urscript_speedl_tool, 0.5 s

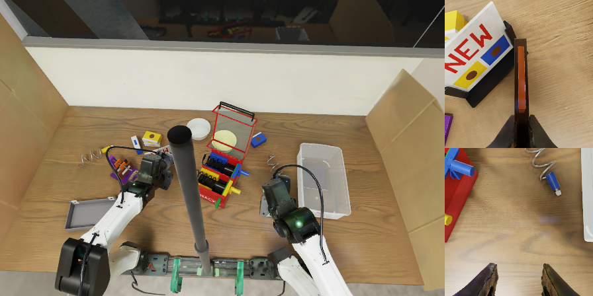R 186 786 294, 5 82 57, 100 0 -10, 33. L -214 872 446, 9 72 69, 92 20 -33, 9. Camera 1008, 2 84 54, 100 -2 0

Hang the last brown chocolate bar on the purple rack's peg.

speedl(in_tool([0.000, 0.000, 0.000, 0.00, 0.00, 0.00]), a=5) # right
rq_move(161) # right
speedl(in_tool([-0.118, -0.117, -0.007, -0.21, 0.04, -0.06]), a=5) # left
rq_move(255) # left
